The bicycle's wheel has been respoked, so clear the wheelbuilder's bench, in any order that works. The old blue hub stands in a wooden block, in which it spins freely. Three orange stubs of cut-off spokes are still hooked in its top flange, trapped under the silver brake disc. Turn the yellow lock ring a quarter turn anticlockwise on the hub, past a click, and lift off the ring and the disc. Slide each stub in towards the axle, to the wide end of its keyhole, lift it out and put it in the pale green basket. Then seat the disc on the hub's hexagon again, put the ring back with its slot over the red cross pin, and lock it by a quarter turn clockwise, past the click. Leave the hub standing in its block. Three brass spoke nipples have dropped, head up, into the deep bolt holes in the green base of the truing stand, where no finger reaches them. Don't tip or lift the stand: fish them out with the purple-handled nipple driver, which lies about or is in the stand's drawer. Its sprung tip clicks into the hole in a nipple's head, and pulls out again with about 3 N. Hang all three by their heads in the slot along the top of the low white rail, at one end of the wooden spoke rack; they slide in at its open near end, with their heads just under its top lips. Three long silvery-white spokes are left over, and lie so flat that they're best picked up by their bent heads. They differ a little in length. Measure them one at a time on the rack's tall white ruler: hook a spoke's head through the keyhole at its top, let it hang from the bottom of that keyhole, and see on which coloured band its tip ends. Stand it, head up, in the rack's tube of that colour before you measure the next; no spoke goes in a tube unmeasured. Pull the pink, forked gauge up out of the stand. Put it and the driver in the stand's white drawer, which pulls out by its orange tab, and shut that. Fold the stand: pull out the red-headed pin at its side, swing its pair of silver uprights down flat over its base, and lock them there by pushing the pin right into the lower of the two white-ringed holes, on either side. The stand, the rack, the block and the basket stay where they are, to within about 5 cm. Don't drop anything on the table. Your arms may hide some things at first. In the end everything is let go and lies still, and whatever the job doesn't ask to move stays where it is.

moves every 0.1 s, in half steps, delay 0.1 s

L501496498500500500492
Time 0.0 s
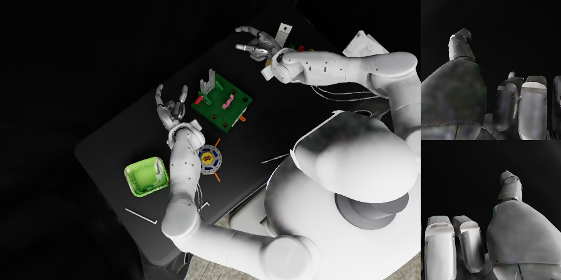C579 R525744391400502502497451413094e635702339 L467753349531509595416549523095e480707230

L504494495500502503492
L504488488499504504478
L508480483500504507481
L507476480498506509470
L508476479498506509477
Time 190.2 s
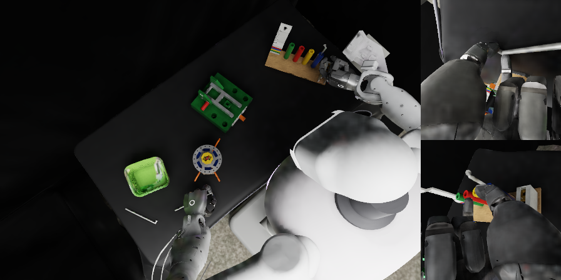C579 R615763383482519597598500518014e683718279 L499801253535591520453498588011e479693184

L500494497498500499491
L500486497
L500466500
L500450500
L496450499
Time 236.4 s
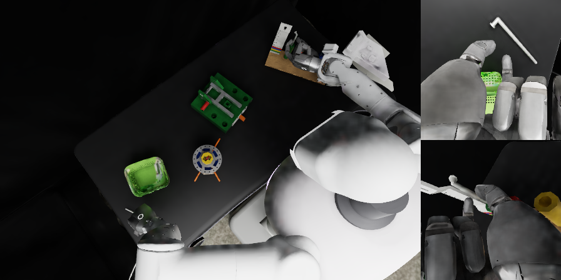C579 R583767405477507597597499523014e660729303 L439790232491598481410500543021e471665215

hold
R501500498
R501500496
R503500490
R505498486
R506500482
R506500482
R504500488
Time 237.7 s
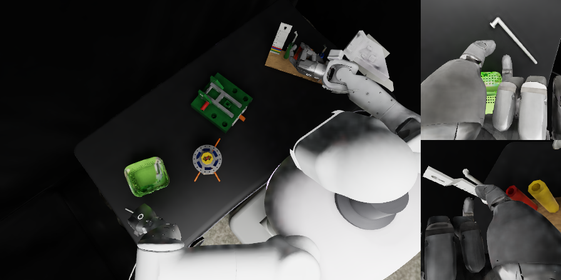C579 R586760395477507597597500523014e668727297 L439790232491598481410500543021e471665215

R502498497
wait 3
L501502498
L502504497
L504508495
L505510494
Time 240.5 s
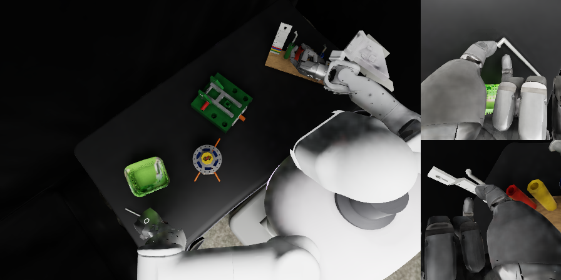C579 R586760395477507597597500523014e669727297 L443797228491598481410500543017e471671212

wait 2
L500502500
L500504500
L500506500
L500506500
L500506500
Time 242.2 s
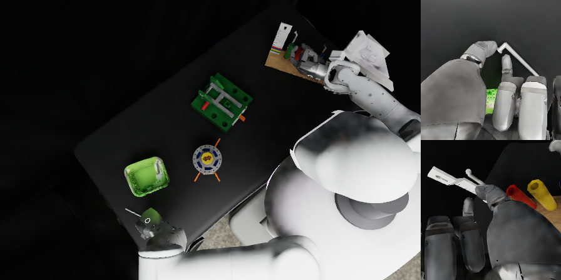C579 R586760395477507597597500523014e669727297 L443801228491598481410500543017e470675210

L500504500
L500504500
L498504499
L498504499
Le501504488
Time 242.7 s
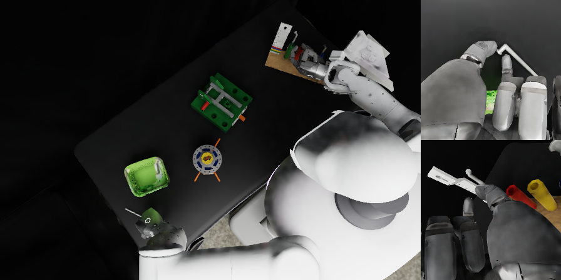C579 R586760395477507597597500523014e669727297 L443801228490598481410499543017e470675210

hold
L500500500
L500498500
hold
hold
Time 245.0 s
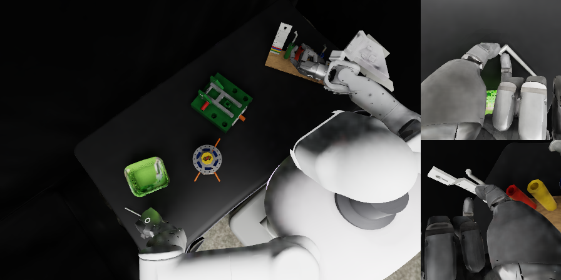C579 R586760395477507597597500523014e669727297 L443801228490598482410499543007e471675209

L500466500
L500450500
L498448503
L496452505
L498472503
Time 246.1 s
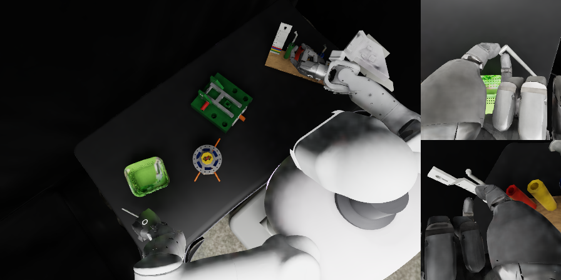C579 R586760395477507597597500523014e669727297 L443789228490598482409499542007e472664206

L508506503498480499495
L510508507498472499495
L513510510498468499495
L514510508498466499495e497508540
L514510508498464499495e498502566
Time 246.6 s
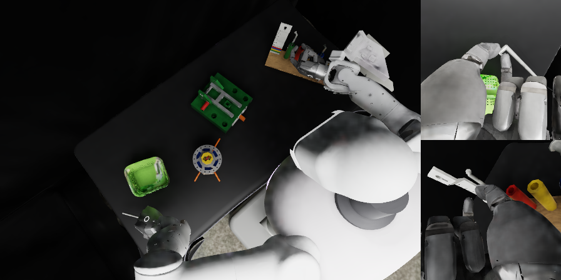C579 R586760395477507597597500523014e669727297 L446791230497598479401500516007e471666210

L513510512498466499495
L513510512498468499495
L513508512498468499495e507504568
L513508512498466499495e509506564
L513510512497466500495
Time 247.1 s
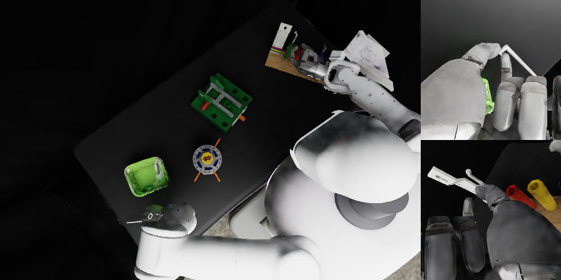C579 R586760395477507597597500523014e669727297 L449793233505597478401501485007e472667224

L513510512498468499495
L514510511498466499495
L514510511498466499495e512508547
L513510512498468499495
L512510514498468499495
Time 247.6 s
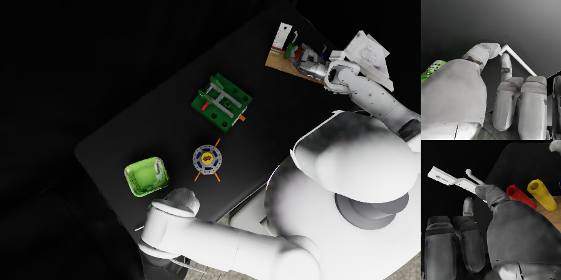C579 R586760395477507597597500523014e669727297 L453796236512597479411502454007e474669235

L514510511498466499495
L511510508498474499495
L508512506498480499495
L505516504500490500495
L502518501
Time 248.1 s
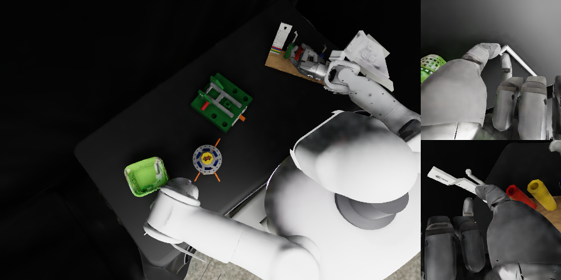C579 R586760395477507597597500523014e669727297 L455799238518597482425502433007e477672242

L501510498e514508531
L503504500e520502537
L501502506500500500514
L500502500500500500509
L501500498500500500505
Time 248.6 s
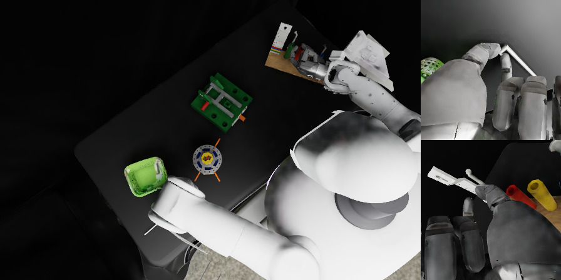C579 R586760395477507597597500523014e669727297 L455801239518597482426502433009e479674247

hold
hold
hold
L500490500
L500480500
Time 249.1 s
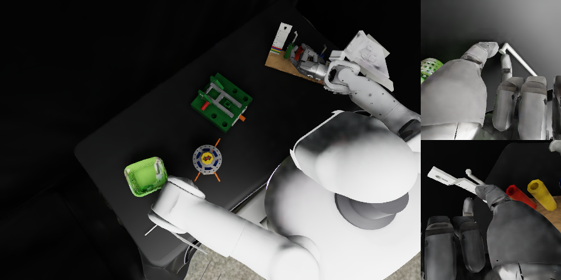C579 R586760395477507597597500523014e669727297 L455800238518597482426502433012e480672248

L499460502500500500505
L499442502500500500505e519442524
L498442503500500500506e527442530
L498446506500502500505
L500470503
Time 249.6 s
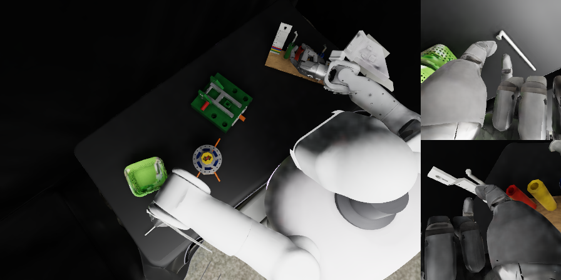C579 R586760395477507597597500523014e669727297 L455788238518597482426501433018e482663250

L499492502
hold
hold
L499502502503502500500e496500495
L495508504507506498500e489502482
L488512506513512492500e478502463
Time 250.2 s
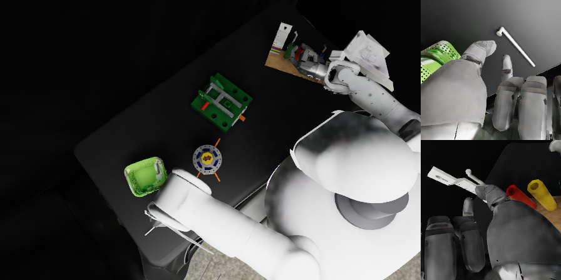C579 R586760395477507597597500523014e669727297 L455786239518597483425503434019e482660248

L486516509520518490500e469504444
L484518511524520491500e467506430
L486518509528522489500e467510418
L488514509533526490500e470512407
L494512505534526491500e475514404
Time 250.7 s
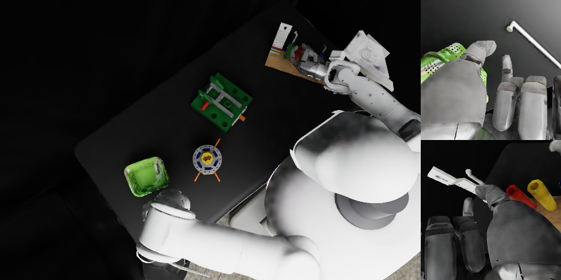C579 R586760395477507597597500523014e669727297 L451790242525597500415523453019e475661232

L499510502532524491500e482518401
L502506497530524493500e489520402
L508502493529522494500e497520410
L513500492526520495500e502520421
L513500492522516497500e505518434
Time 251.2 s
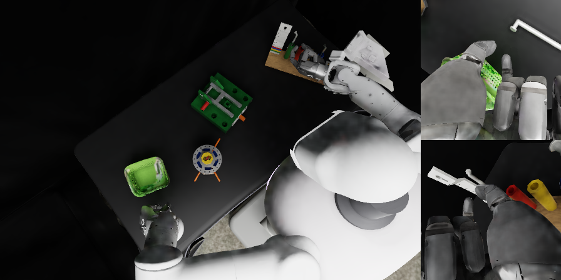C579 R586760395477507597597500523014e669727297 L452792242535592520409538484019e471666208

L510498493517510498500e507514450
L506498495508506499500e504508471
Le501504488
hold
hold
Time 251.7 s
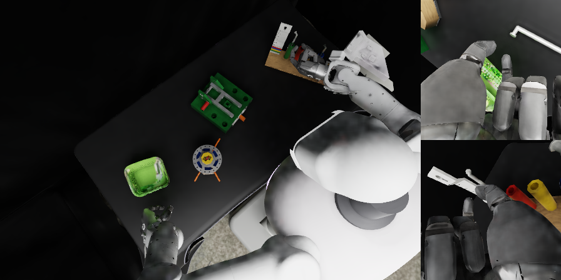C579 R586760395477507597597500523014e669727297 L454792240537589526409540494019e472669198

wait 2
L499500502502502501500e500502497
L496500502504510505500e500506493
L496502499507518510500e501510488
L494502501509526514500e502514484
L497500500511532518500e504516478
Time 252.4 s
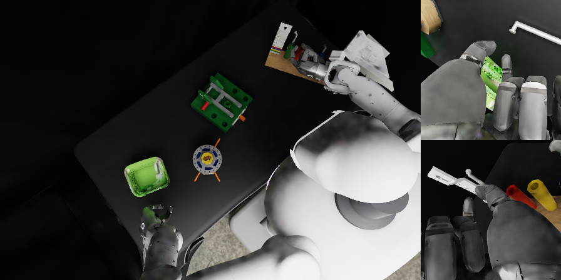C579 R586760395477507597597500523014e669727297 L453792241535590526406535506019e473670196

L501500496513536520500e505516476
L504500491512542521500e506516475
L512500487512544521500e509516472
L519502482511544518500e509516472
L521502476510544517500e510514473
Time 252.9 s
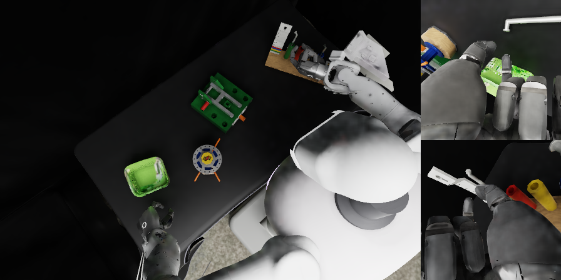C579 R586760395477507597597500523014e669727297 L454791239527593525412514545019e474674189

L524502471506542515500e510512473
L524504471505536514500e510510477
L522504471504530511500e509508482
L518504476502524507500e506506485
L511502486502514504500e504504491
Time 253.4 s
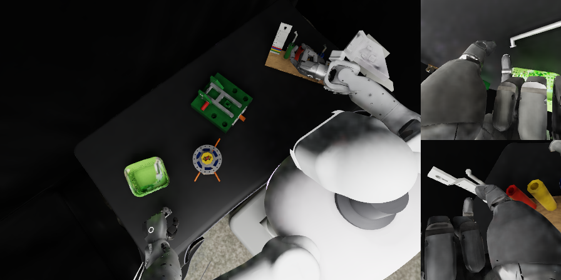C579 R586760395477507597597500523014e669727297 L460792232523595521432501573019e477677184

L505502494e502500497
hold
hold
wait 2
L500502500
L500506500
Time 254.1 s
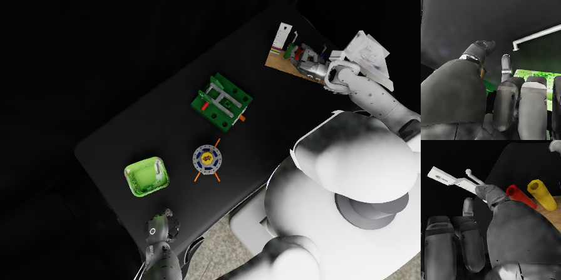C579 R586760395477507597597500523014e669727297 L461793231523595521435499576019e477678183

L500516500
L500522500
L502516497e501514498
L500512500e503512492
L498516496
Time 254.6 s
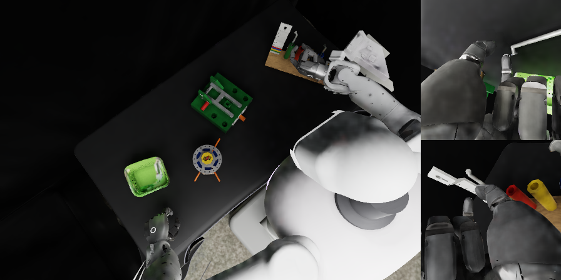C579 R586760395477507597597500523014e669727297 L461796231523595521435499576019e476681186

L500512500
L498506506
L493502510
L493502510e504506491
L494502508e505506486
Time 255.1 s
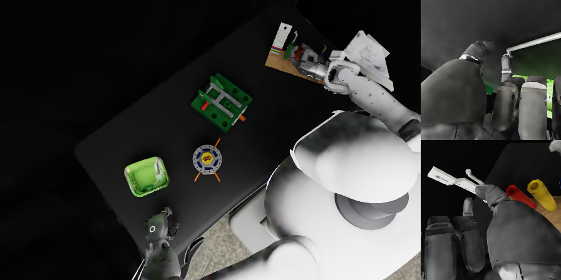C579 R586760395477507597597500523014e669727297 L459798234523595521435499576019e475683187

L496502499
L495500504
L495500506
L496502505
L496502505
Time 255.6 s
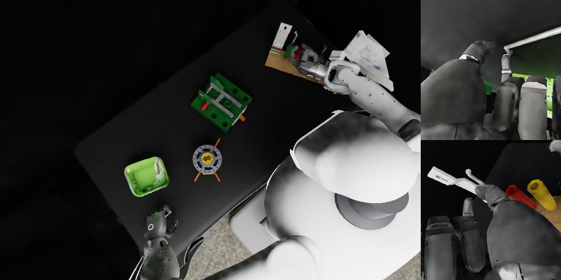C579 R586760395477507597597500523014e669727297 L458798234523595521435499576019e476683186

L496500505
L496500505e504504491
L496500505e504504491
L498504499
L496500505
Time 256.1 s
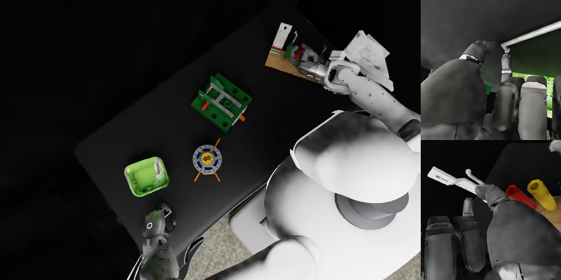C579 R586760395477507597597500523014e669727297 L457798235523595521435499576019e476684186

L496500505
L495500506
L496500505
L496502505
L496502505
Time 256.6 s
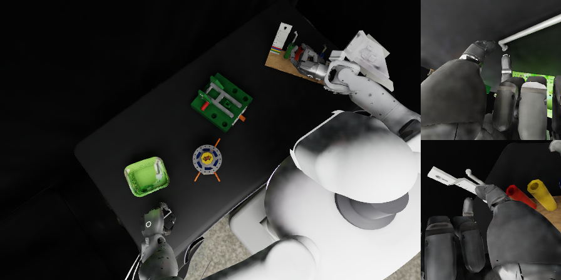C579 R586760395477507597597500523014e669727297 L456798237523595521435499576019e476684187

Le503502492
Le504502491
L502502494
hold
hold
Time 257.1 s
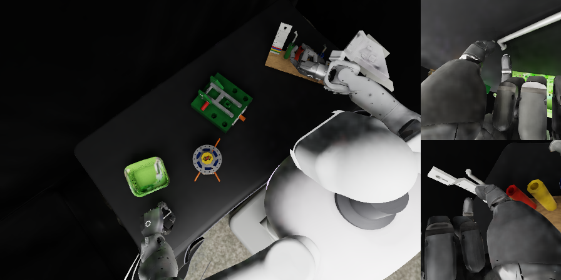C579 R586760395477507597597500523014e669727297 L456798237523595521435499576019e476685186

hold
hold
hold
L500502500
L500504500502500497500
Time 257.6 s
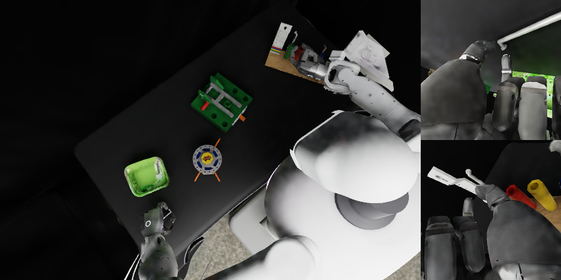C579 R586760395477507597597500523014e669727297 L456798237523595521435499576019e476685186

L500504500504500495500
L500506500504500495500
L500508500
L501508498501500498500
L500506500
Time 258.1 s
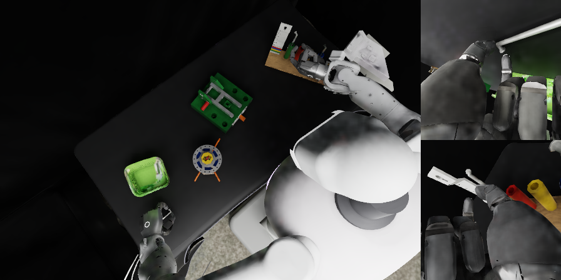C579 R586760395477507597597500523014e669727297 L456799237526594523434500576019e476687188

L502506501
L502504501e504510491
L500504500e506508489
L500508493
L501504498
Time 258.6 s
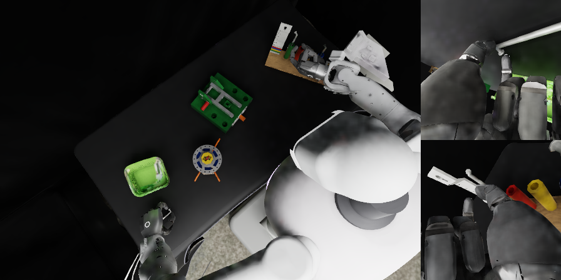C579 R586760395477507597597500523014e669727297 L456801237526594523434499575019e476689187

L502504501
hold
L500500500
hold
L500498500
L500496500
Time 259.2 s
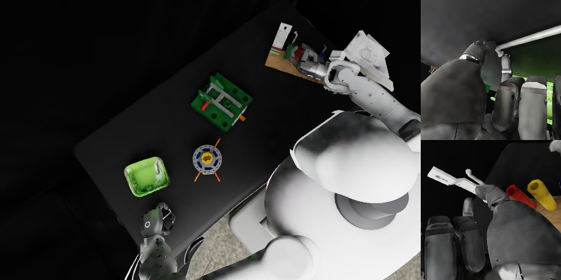C579 R586760395477507597597500523014e669727297 L456801237526594524435499576019e476689188

hold
hold
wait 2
L501502498500500500494
L500502500500502500494
L500502500500502500492
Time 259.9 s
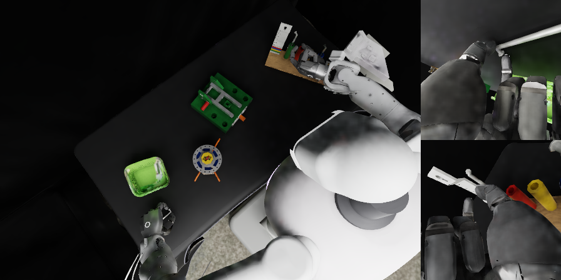C579 R586760395477507597597500523014e669727297 L456801237526594523435499576017e476689188

L500502500500500500494
L500502500500500500490
L500502500500500500490
L500502500500500500490
hold
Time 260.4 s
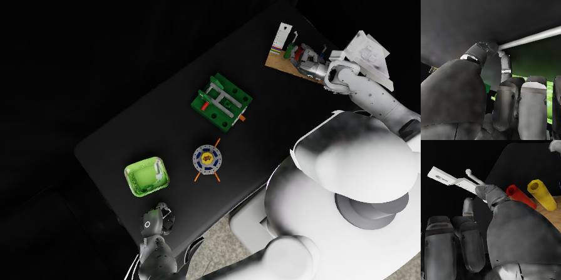C579 R586760395477507597597500523014e669727297 L456801237526594523435499576012e476689187

hold
L501494498
L501486498
L497470500
L497456500
L496454499
L496456499
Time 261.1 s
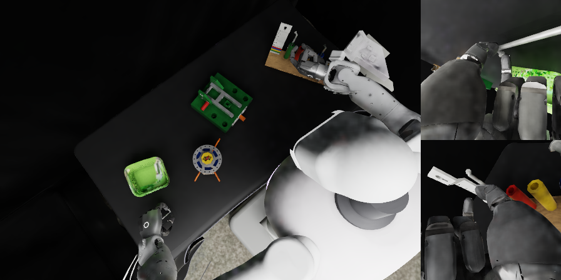C579 R586760395477507597597500523014e669727297 L456793237527594523435500576012e478684182

L498476499
L498494499
hold
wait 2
L511484526505502496490e500498500
L546440589518512486490e502494494
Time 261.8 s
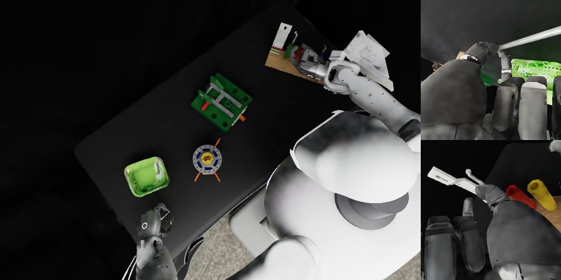C579 R586760395477507597597500523014e669727297 L456789238527593524435499576012e480681177

L583378650532526477490e507490488
L609328662537538478490e509486482
L619310634535544484490e511486478
L604330588528540493490e510488483
L568392543516528499490e507492488
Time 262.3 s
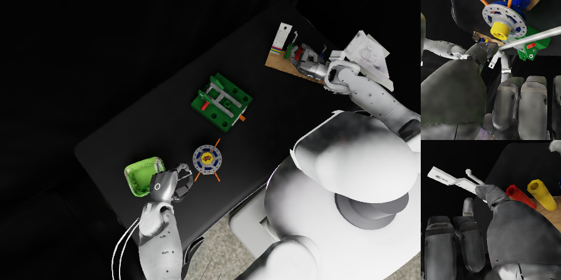C579 R586760395477507597597500523014e669727297 L482750273552578536460485590012e482678174

L525460514506510499490e502498497
L504494501
hold
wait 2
L499504504e496500505
L492510517496500502490e490502517
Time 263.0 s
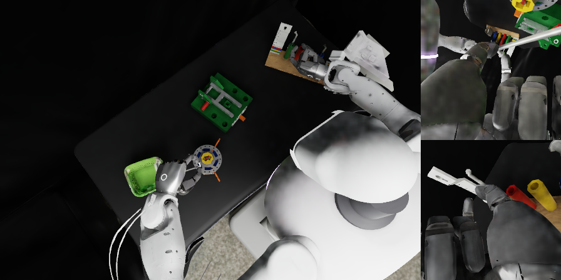C579 R586760395477507597597500523014e669727297 L488741277555576535467481593012e481678175

L488520533490498503490e480506533
L486528549488496503490e474510548
L486536565486496505490e470514563
L490542580484494508490e468520579
L498546593482492507490e470526590
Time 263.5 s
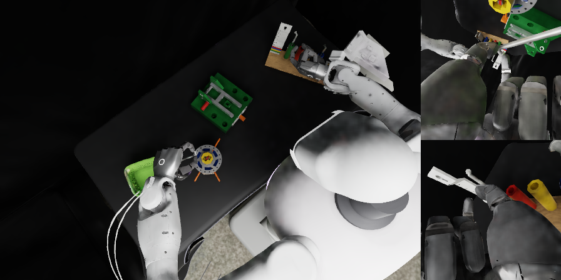C579 R586760395477507597597500523014e669727297 L484749292550582528464490593012e476682189

L506550605484492505490e476534602
L520552613482492504490e486542609
L537554618482492504490e498548616
L553552620485490504490e510550617
L568550616484488501490e524554615
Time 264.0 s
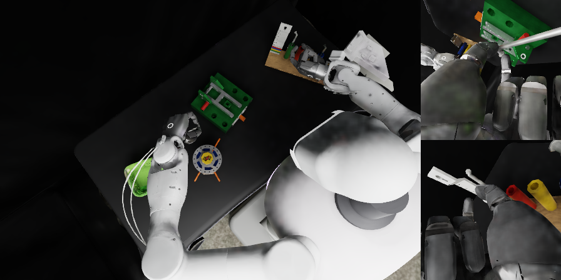C579 R586760395477507597597500523014e669727297 L488761319543588519456502590012e473691214

L583548610483488500490e536556612
L596544599482488497490e548554606
L605538586484490495490e558552596
L608536573484490495490e564548585
L608532559484490495490e566542575
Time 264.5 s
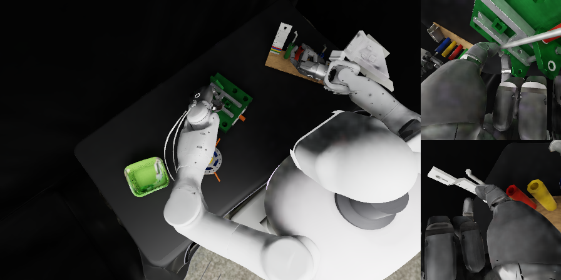C579 R586760395477507597597500523014e669727297 L510773346543590510445517582012e484705241

L605524544485492494490e564534561
L593520532488494493490e558528549
L576514522489494494490e550520537
L558510513491496496490e538514526
L532506507494498498490e524508515
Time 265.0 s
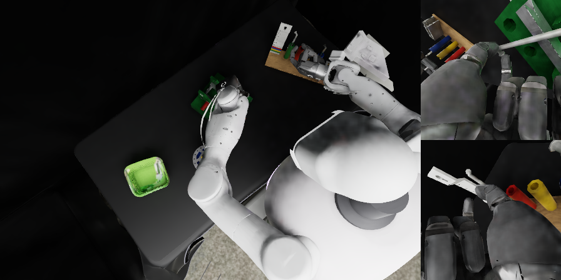C579 R586760395477507597597500523014e669727297 L534779356547588502440529575012e499712255

L513502502e508502506
hold
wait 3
L500502500
L500506500
L500514500503500500490
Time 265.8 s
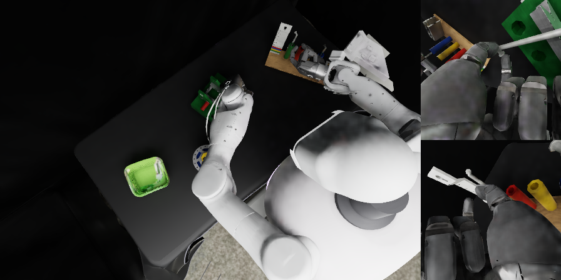C579 R586760395477507597597500523014e669727297 L536780357547588501440531574012e501714257

L502518501
L500518500502498501490
L502516501
L500510500
hold
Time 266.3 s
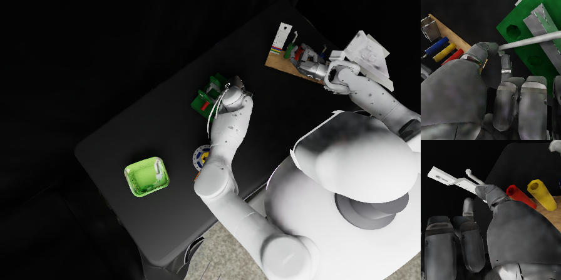C579 R586760395477507597597500523014e669727297 L536784357547588503439530573012e503715257

L500500500501500498514
L500500500501500498513
L500502500500500500510
hold
hold
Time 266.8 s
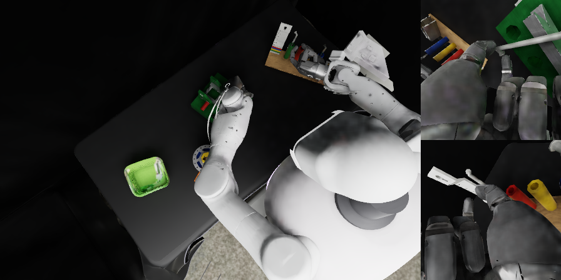C579 R586760395477507597597500523014e669727297 L536784357547588503439530574020e503715257

hold
L500496500
L500492500
L496486502
L498480503
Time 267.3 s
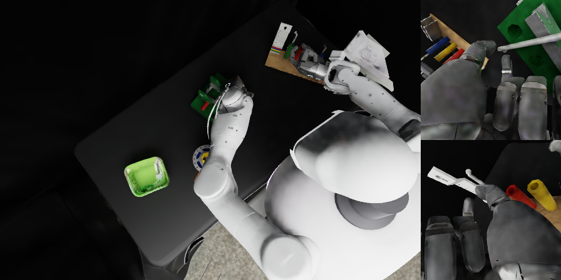C579 R586760395477507597597500523014e669727297 L536783357547588503439530574020e502714257

L498474503
L496470502e484478505
L496462502e479472504
L494452505
L496472502
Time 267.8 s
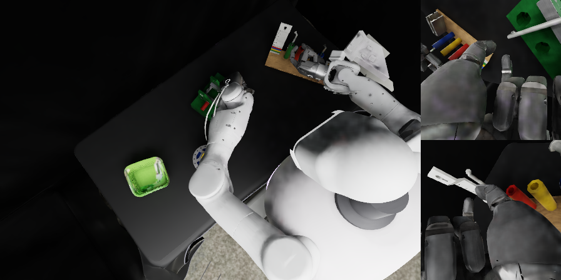C579 R586760395477507597597500523014e669727297 L536774358547588503439530574020e499710257

L499494502
hold
hold
hold
hold
